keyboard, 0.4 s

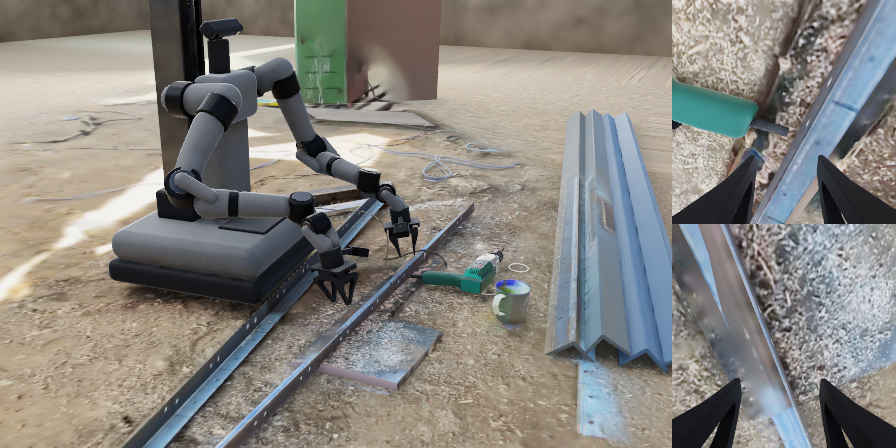R 11 740 1497, 20 98 -6, 68 -18 -71, 50. L 208 764 1853, 19 97 -12, -98 20 7, 38. Camera 877, 0 34 94, 100 0 0

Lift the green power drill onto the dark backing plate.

R> a10 r32 s12 i1 e16 l7 z17 L> d17 r12 w6 k9 q23 l4 z6
